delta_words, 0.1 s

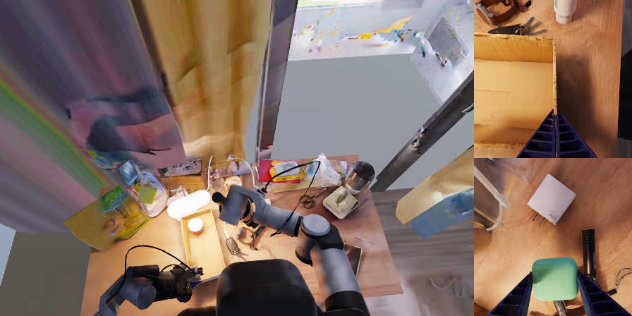R 28 1167 383, 22 95 22, 70 0 -71, 54. L -158 1170 145, 62 76 19, 30 0 -95, 3. Camera 1235, -2 87 49, 100 2 0

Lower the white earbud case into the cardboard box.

R right 0 tipaway 0 close 41 L right 0 close 3
